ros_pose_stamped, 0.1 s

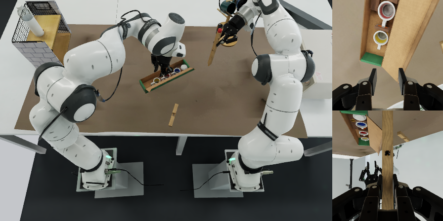R 562 -240 240, -60 70 -38, -76 -65 1, 18. L 414 68 176, -7 24 -97, -71 -70 -12, 38. Camera -203 21 1079, 40 0 -92, 1 -100 0
right_pose: {position: {x: 0.5621, y: -0.2402, z: 0.2399}, orientation: {x: -0.754, y: 0.352, z: 0.504, w: 0.231}}
right_gripper: {position: 0.0183}
left_pose: {position: {x: 0.4141, y: 0.0675, z: 0.1760}, orientation: {x: -0.918, y: 0.377, z: 0.080, w: 0.097}}
left_gripper: {position: 0.0379}

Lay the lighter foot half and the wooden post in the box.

right_gripper: {position: 0.0004}
left_pose: {position: {x: 0.3564, y: 0.0795, z: 0.1779}, orientation: {x: -0.940, y: 0.330, z: 0.045, w: 0.072}}
left_gripper: {position: 0.0374}
